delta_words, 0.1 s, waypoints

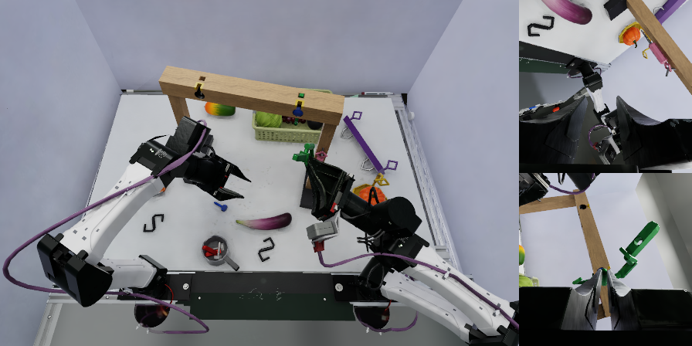R 113 560 351, -85 -30 43, 27 -96 -12, 9. L -37 695 369, 62 77 16, 43 -50 75, 40. Camera 944, 1 86 51, 100 -1 0

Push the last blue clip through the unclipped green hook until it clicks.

R left 8 down 14 away 2 tipnear 3 ccw 2 tipright 2 close 9 L left 11 down 40 away 12 tipaway 3 ccw 5 tipleft 16 open 1
